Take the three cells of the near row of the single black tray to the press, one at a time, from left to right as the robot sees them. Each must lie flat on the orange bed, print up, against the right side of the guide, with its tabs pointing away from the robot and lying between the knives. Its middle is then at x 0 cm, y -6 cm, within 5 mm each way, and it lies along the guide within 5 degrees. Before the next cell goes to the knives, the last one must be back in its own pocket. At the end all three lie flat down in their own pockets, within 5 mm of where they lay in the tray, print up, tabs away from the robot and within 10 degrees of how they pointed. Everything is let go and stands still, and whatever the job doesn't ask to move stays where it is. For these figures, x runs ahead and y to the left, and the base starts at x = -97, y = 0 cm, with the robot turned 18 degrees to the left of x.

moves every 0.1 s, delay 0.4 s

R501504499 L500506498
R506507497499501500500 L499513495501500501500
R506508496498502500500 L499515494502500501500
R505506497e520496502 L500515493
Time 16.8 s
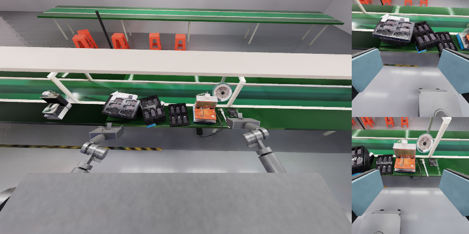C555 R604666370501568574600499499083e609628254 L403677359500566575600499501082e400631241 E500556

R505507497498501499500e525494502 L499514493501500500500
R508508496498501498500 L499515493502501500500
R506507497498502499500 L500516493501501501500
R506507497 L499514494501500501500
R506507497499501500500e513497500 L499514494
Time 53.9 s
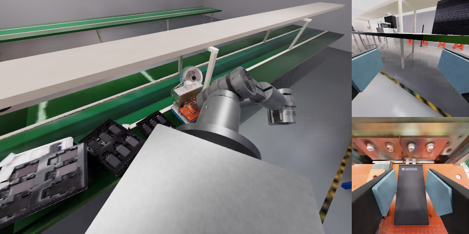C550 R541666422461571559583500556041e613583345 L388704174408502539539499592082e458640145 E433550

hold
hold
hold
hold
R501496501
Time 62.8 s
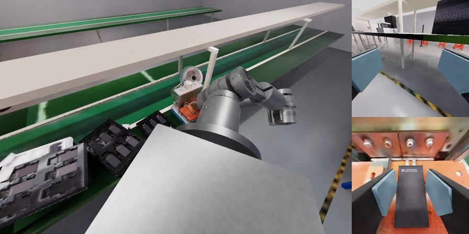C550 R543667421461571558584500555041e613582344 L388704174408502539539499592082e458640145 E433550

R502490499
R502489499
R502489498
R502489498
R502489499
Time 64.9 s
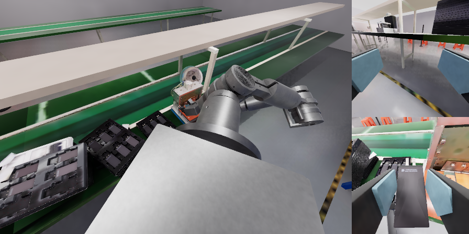C550 R517646390437562547567512574041e617574337 L388704174408502539539499592082e458640145 E433550

R499513499499504500500e497514498
R496524496499506500500e493528496
R491535492498507499500e488539494
R485542486497508499500e482549495
R475546478496507499500e474554495
R466547472496505497500e466558496
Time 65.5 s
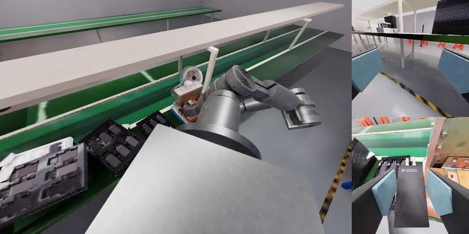C550 R517651389440563549571513570041e614582336 L388704174408502539539499592082e458640145 E433550

R457543466497503496500e458558497
R450535462498500496500e452554499
R447526462500497496500e449547500
R448517465502496496500e448540501
R451509469503495496500e450532502
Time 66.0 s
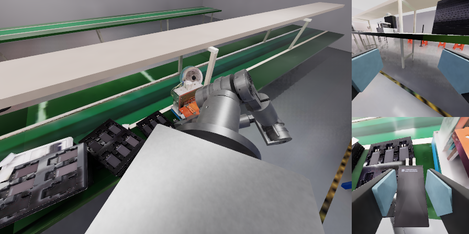C550 R503676377450569552579512560041e600607333 L388704174408502539539499592082e458640145 E433550

R458502475504495497500e457524502
R469499482503496498500e468515502
R482498490502497499500e481508501
R493499497e493503500
hold
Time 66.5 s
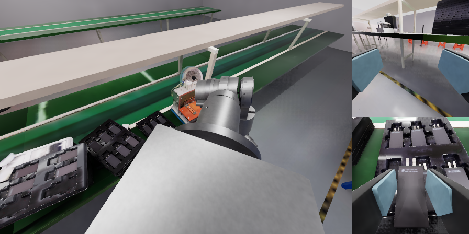C550 R478685359453572551576503565041e577627334 L388704174408502539539499592082e458640145 E433550

hold
hold
hold
R500502500
R500503499
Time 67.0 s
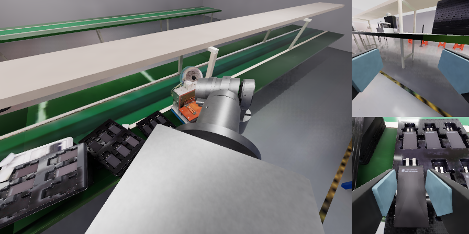C550 R474685356452572551574501567041e569631334 L388704174408502539539499592082e458640145 E433550

R500503499
R500503500
R500503500
R500503500
hold
R500502500
R500503499
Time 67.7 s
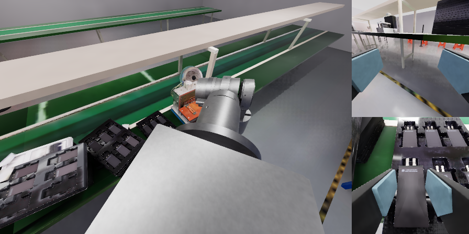C550 R474686356453572551574500567041e569631334 L388704174408502539539499592082e458640145 E433550

R500503499
R500503499
R501503500500500501500
R501502500
R501503500
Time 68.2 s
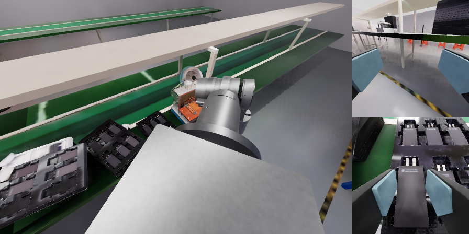C550 R474688356453572551574500567041e569631334 L388704174408502539539499592082e458640145 E433550

R500502500
hold
hold
hold
hold
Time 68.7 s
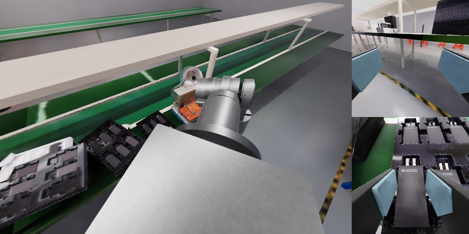C550 R473688355452571551574501567041e570631333 L388704174408502539539499592082e458640145 E433550

R501504501
R502507502
R500507501
R499507499
R499504499
R500502500
R500502500
R500502500
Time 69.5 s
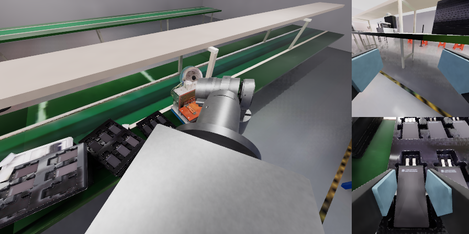C550 R474692356452571551574501567041e570631334 L388704174408502539539499592082e458640145 E433550

R500501500500500501514
R500501500500500501505
hold
hold
hold
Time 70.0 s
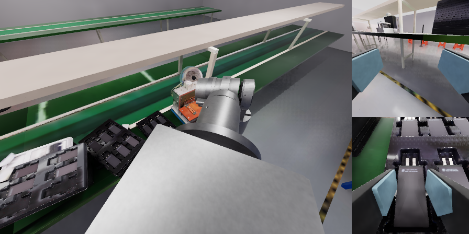C550 R474692356451571551574502567049e569631334 L388704174408502539539499592082e458640145 E433550

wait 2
R501499500
R502498501
R501494501501500499500
R500490500
R499489498
R500489498
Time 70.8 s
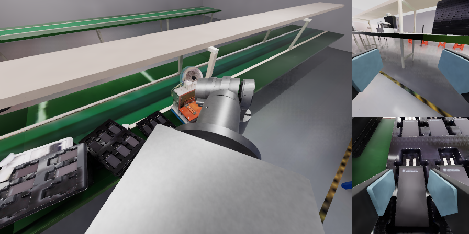C550 R474692355451571551574502567047e570631334 L388704174408502539539499592082e458640145 E433550

R500494499
hold
hold
hold
R504501504
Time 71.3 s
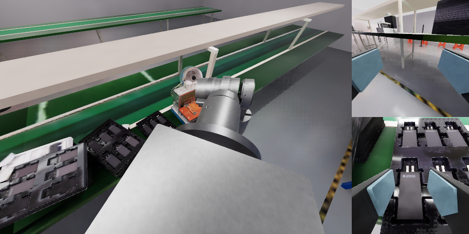C550 R474686356452570552574501568047e570630334 L388704174408502539539499592082e458640145 E433550

R508501507
R510501508
R510501508
R510500508
R510500508
R506501505
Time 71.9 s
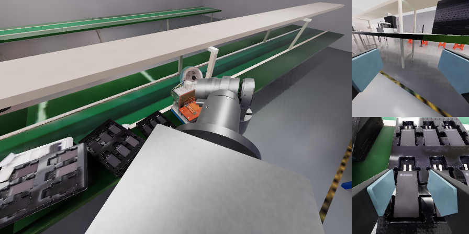C550 R476687357452570552574500568047e572629335 L388704174408502539539499592082e458640145 E433550

R505501504
R506500505
R506500505
R504500503
R504501503
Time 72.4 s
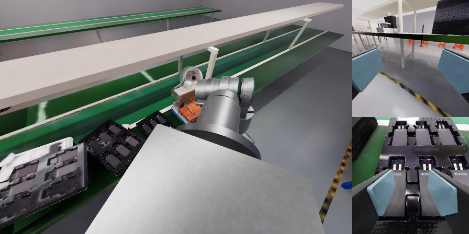C550 R481687361452570552574500568047e576627337 L388704174408502539539499592082e458640145 E433550

R504501504
R504501504
R504501504
R503501503
R502501502
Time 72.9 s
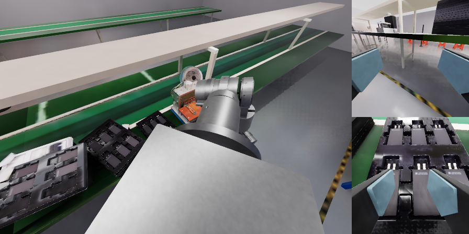C550 R483687363452571552574500568047e579625339 L388704174408502539539499592082e458640145 E433550

R503500502
R503500502
R502501502
R502501502
R502501502
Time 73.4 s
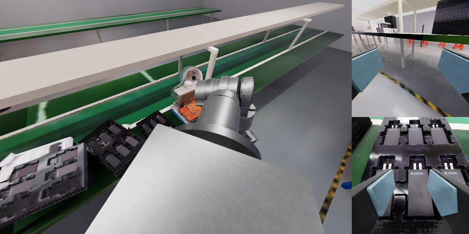C550 R485688364452571552574500568047e580624340 L388704174408502539539499592082e458640145 E433550

R502500502
R502500502
R501501501
R501502501
R501503501
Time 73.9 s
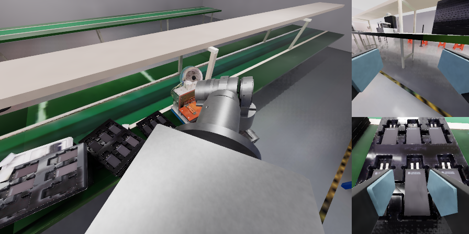C550 R486688365452571552574501568047e581623341 L388704174408502539539499592082e458640145 E433550

R501502501
R501502501
R501503501
R501503501
R501501501
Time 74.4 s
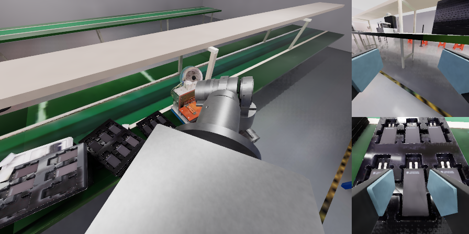C550 R486688366452571552574501568047e582623341 L388704174408502539539499592082e458640145 E433550

hold
hold
hold
hold
R500500502
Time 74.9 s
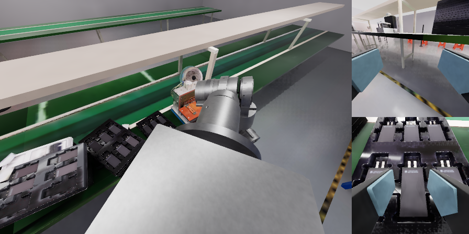C550 R487689366452571552574501568047e582622341 L388704174408502539539499592082e458640145 E433550

R500500502
R500500502501499500500
hold
hold
hold
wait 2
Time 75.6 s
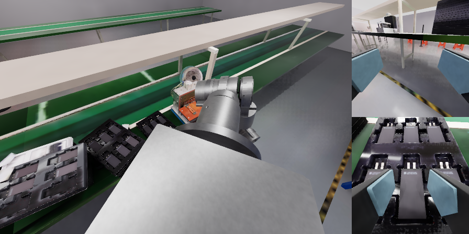C550 R487689367451570552573501568047e582622342 L388704174408502539539499592082e458640145 E433550

R500503500
R500507500
R500508499
R500508499
R500504500
R499502500
R499502500
R500502500
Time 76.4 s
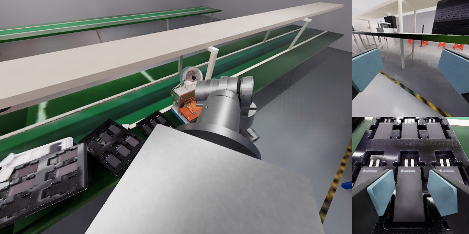C550 R487692367452570552573500568047e582622342 L388704174408502539539499592082e458640145 E433550

R500503500
R500502500500500500488
R500500500500500500488
R500500500500500500495
R500500500500500500495
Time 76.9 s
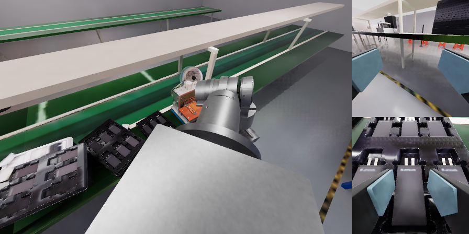C550 R487693367452570552573500568047e581622342 L388704174408502539539499592082e458640145 E433550

R500501500500500500495
R501499501500500499505
R502498502
R501493501
R500489500
R500488500
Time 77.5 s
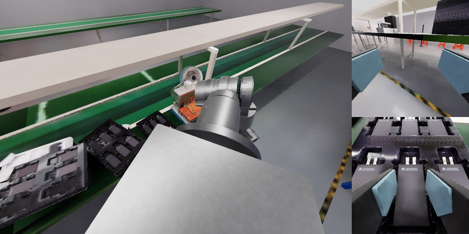C550 R487693367452570552573499568041e581622342 L388704174408502539539499592082e458640145 E433550

R500488500
R500494500
hold
hold
hold
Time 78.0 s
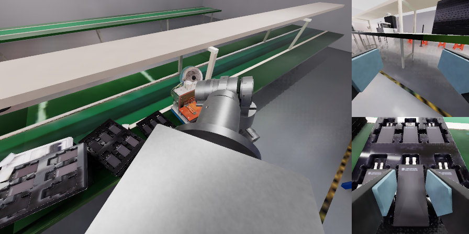C550 R487687367452570552573500568041e582622342 L388704174408502539539499592082e458640145 E433550

R503499501500501501500e504499498
R511496505498502502500e513493495
R521491512496504503500e524485493
R530484519496505505500e533477491
R536476524496506506500e538468490
R539468529498505506500e539462490
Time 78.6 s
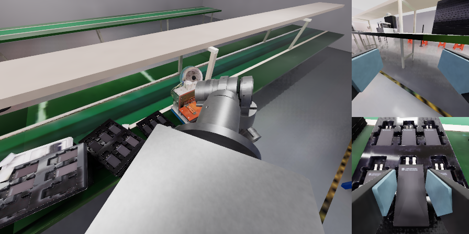C550 R489686368452571552574502567041e586618341 L388704174408502539539499592082e458640145 E433550

R538460531500503506500e538457490
R536455531502502505500e533455491
R530454527503501504500e527457492
R523458521504499502500e521461494
R516466515504498501500e514469496
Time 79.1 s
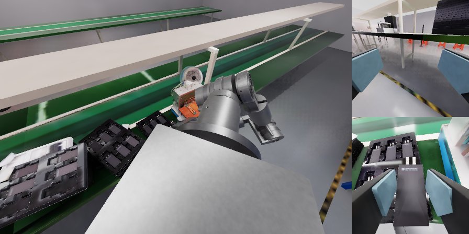C550 R507671382448567552579514560041e603603336 L388704174408502539539499592082e458640145 E433550

R509480509e508481498
R503494503e503494500
hold
hold
hold
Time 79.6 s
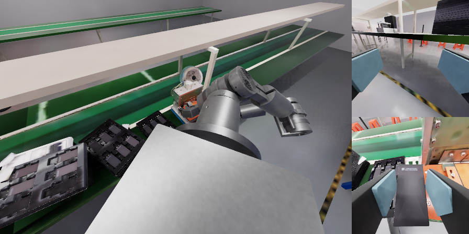C550 R518650393444561556577514562041e615585333 L388704174408502539539499592082e458640145 E433550

hold
R508505506500500498500e501498500
R527516523499501494500e503491505
R548523541499503489500e503484512
R558518552500505488500e503481515
R554508551500505491500e502482514
R535500535501503495500e501488509
R513499514e500496503
